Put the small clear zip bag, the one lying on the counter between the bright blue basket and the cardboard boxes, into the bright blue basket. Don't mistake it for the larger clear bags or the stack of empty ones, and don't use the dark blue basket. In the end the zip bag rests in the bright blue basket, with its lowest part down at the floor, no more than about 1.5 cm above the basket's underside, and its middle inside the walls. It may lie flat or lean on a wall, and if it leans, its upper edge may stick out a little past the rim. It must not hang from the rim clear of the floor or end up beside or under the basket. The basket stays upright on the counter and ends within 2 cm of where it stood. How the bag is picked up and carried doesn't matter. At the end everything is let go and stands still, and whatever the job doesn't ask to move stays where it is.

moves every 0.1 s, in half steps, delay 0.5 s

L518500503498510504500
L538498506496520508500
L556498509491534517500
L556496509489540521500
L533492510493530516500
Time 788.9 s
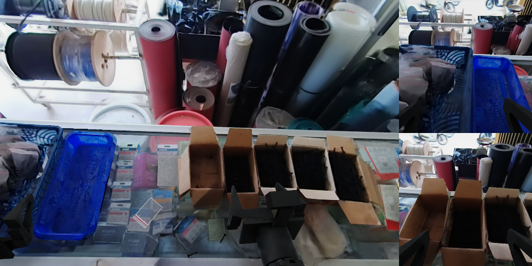C559 R535616291492536593600500509089e541606132 L414617282493536593600502507089e430605124

L533494512493534520500
L549504511488548525500
L568508508484564529500e341484577
L557504513484568535500e323476604
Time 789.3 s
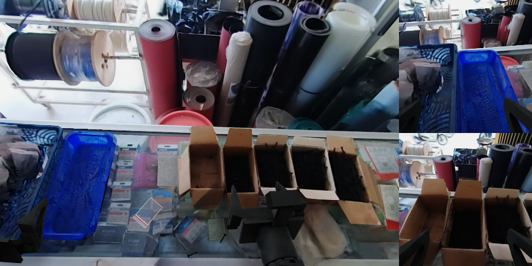C559 R535616291492536593600500509089e541606132 L423618282505541591599508491089e422605124

L555508513482572541500e318466627
L563514512479580543500e316454653
L568518510477586545500e321442676
L559520512477590549500e332434696
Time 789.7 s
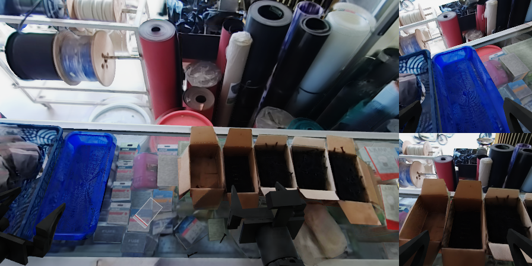C559 R535616291492536593600500509089e541606132 L434618283526549584591517462089e402605132

L553522511477594553500e351426711
L553526511475598555500e374424725
L554534509472604558500e399422738
L556540507470610562500e423422752
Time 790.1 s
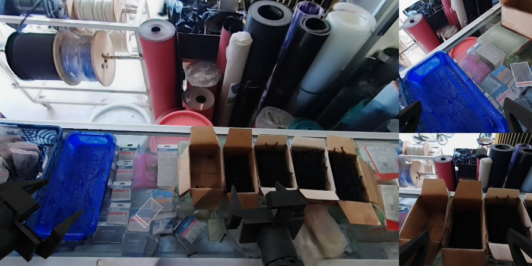C559 R535616291492536593600500509089e541606132 L442619284540558571574525438089e384602144

L552542507470610564500e445426749
L540542508472602562500e460430732
L538544508472604564500e478432733
L523542509476596561500e487436714
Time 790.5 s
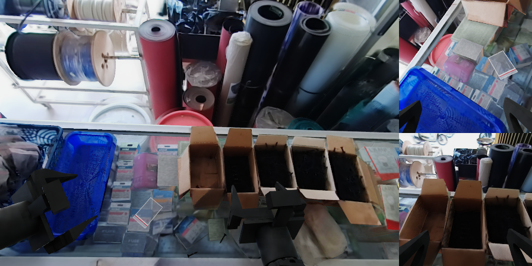C559 R535616291492536593600500509089e541606132 L451621284551568552547528417089e370598162

L527550510474600565500e509440717
L519544511478590559500e514446693
L527552514476598563500e540448703
L533564514476600563500e560454702
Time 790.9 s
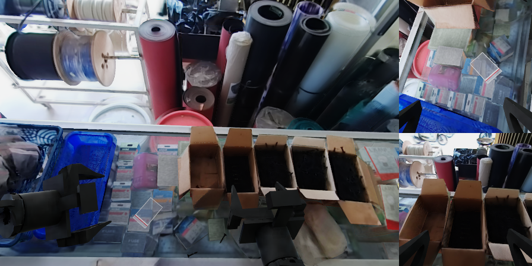C559 R535616291492536593600500509089e541606132 L460624284555576533520527406089e366595178

L545572513476600561500e580458699
L545578513481586553500e580466671
L541582515485570545500e578474643
L533570516492552536500e564478610
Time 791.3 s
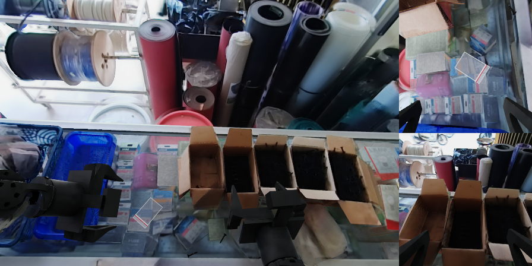C559 R535616291492536593600500509089e541606132 L464629283550585513491521403089e366592194

L525554516497534524500e547484577
L515522515499516512500e526490542
L503496516
L494496508
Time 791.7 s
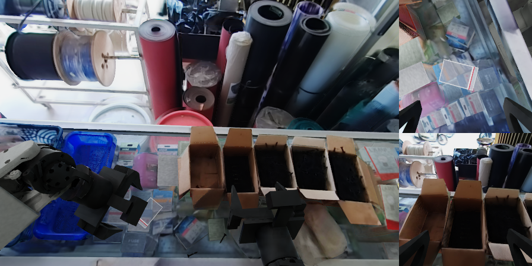C559 R535616291492536593600500509089e541606132 L470637282537593492458509410089e372589210

L496500502
hold
hold
hold
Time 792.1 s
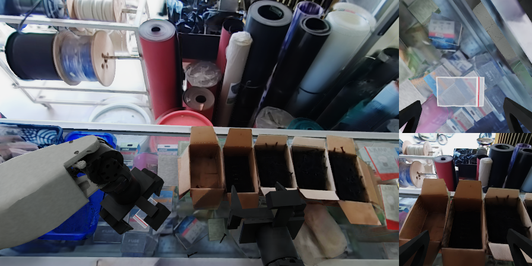C559 R535616291492536593600500509089e541606132 L475645283523596484441500419089e380587223

hold
L502506500
L506512500
L510516499
L514520497502498500500
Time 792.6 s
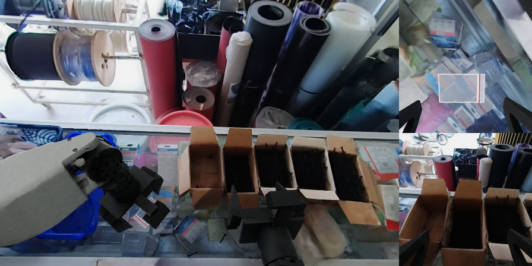C559 R535616291492536593600500509089e541606132 L475645284522596484441500419089e380587223

L516518493
L513516491e502498504
L506514496e498494506
L502512498
L502504506
L502504506
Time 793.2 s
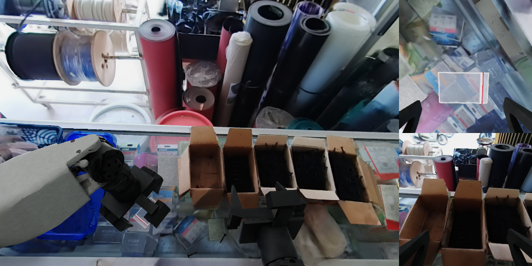C559 R535616291492536593600500509089e541606132 L475648285522597485442500419089e380587223

L502506502
L502508500
L504508500
L504508500
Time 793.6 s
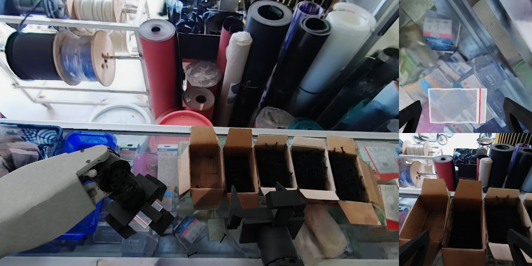C559 R535616291492536593600500509089e541606132 L476652282521596484442499419089e381588223

L504504500500500498460
L504500500500500498460
L504500500500500500472
L504500500500500500486
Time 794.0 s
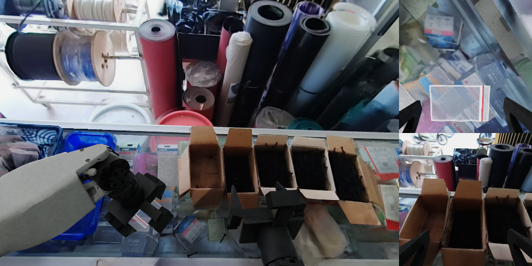C559 R535616291492536593600500509089e541606132 L476653283521596485442500419089e381588223

L504500500500500500486
L502500500500500500486
hold
hold
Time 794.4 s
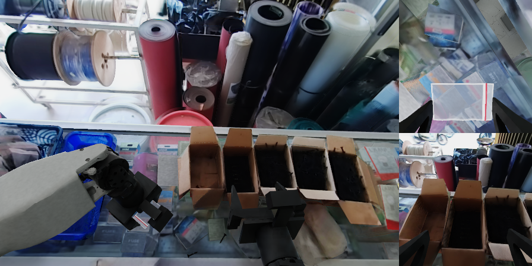C559 R535616291492536593600500509089e541606132 L475653284522597485442500419063e381588223

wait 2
L498484500
L496468502
L476446507504490500490
L459428514510480501490
L418428523516466505490
L395442522517458509490
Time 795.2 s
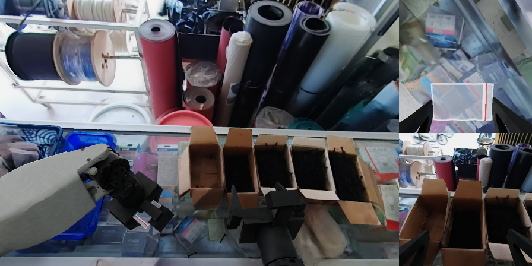C559 R535616291492536593600500509089e541606132 L476653284522596485442500419063e381588223

L380462523521452509490
L377476515519452509490
L375500511515458509490
L377514511514464507490
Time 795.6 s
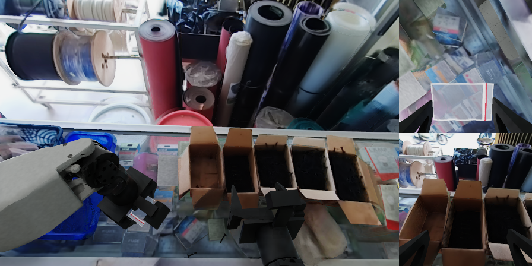C559 R535616291492536593600500509089e541606132 L472643284523597490450503414063e376585221

L407542506508478504490
L436564500500492502490
L472572494e510524471
L494564492e519532479
